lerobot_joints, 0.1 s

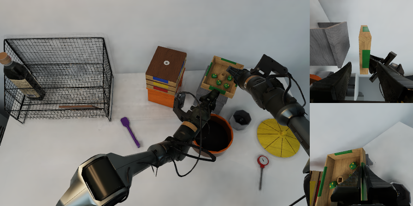R joints 3 93 -66 -27 21 60, 462 -305 193, 72 -11 -68, -44 -83 -34, 8. L joints -58 129 -84 -25 -45 -73, 390 -199 179, 76 -65 -1, 0 -1 100, 50. Camera 25 15 792, 50 -3 -87, -5 -100 0
{"right_j1.pos": 2.7, "right_j2.pos": 93.0, "right_j3.pos": -65.9, "right_j4.pos": -26.7, "right_j5.pos": 21.3, "right_j6.pos": 60.2, "right_grip.pos": 8, "left_j1.pos": -57.9, "left_j2.pos": 128.7, "left_j3.pos": -83.6, "left_j4.pos": -24.7, "left_j5.pos": -45.3, "left_j6.pos": -73.4, "left_grip.pos": 50}

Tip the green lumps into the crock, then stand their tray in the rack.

{"right_j1.pos": 2.7, "right_j2.pos": 93.0, "right_j3.pos": -65.9, "right_j4.pos": -26.7, "right_j5.pos": 21.3, "right_j6.pos": 60.2, "right_grip.pos": 0, "left_j1.pos": -57.6, "left_j2.pos": 128.8, "left_j3.pos": -84.0, "left_j4.pos": -25.3, "left_j5.pos": -45.6, "left_j6.pos": -73.1, "left_grip.pos": 50}
